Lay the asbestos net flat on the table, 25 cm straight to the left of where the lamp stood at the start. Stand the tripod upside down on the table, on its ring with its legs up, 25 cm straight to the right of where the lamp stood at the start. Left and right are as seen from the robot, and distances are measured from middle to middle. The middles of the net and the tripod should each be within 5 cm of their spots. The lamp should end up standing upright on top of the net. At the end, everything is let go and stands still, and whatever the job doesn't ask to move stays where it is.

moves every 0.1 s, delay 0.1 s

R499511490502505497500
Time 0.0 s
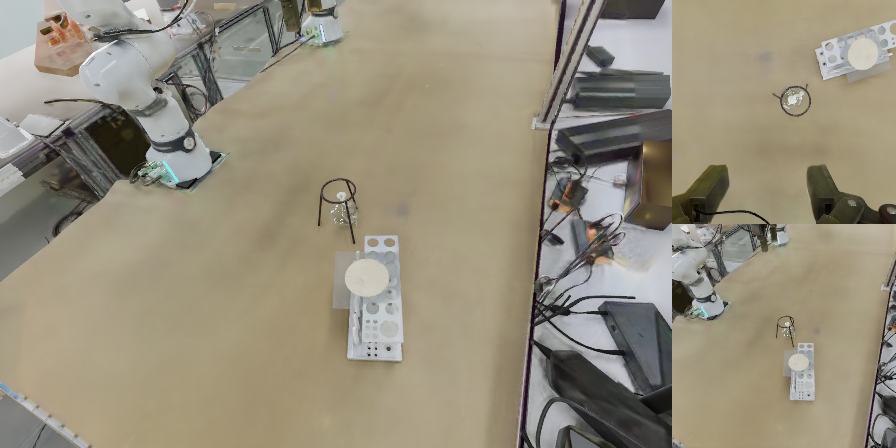C549 R485547403500600499464499407063e377492454

R498523481504510493500
R497524480505508493500
R497521484504508493500
R500520484504510492500
R497523482504509493500
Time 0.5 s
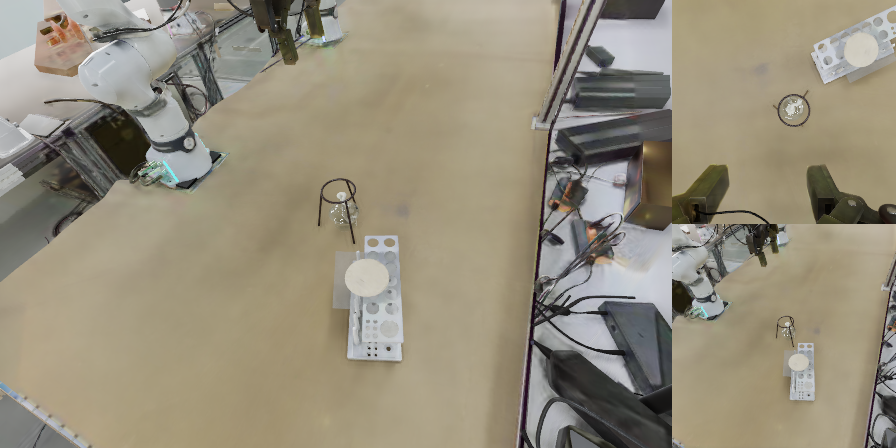C549 R484557395510599505450509414063e374492454

R497524482505509493500
R500522482505510492500
R498521481504508493500
R498522482504508493500
R500521482504510492500
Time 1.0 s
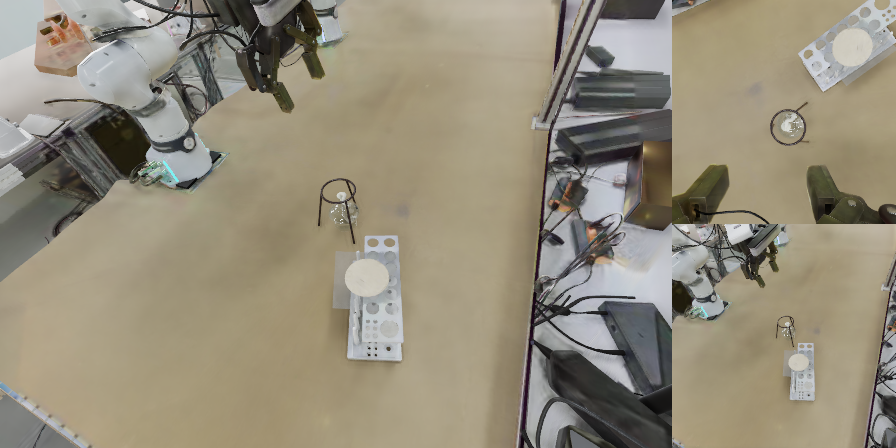C549 R482569384524597510438523425063e371492453

R498522481504509493500
R498523482504509494494
R500522481505510493494
R499522481504509493500
R499522481503508493500
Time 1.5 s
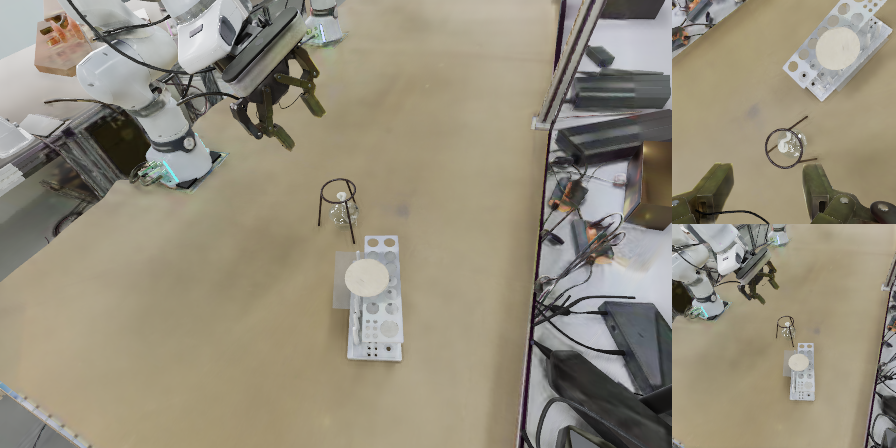C549 R481581374537592512429537440057e372492450

R500522481504510492500
R498522481504509493500
R498522480504508493500
R501521480504510492500
R499522481504509493500
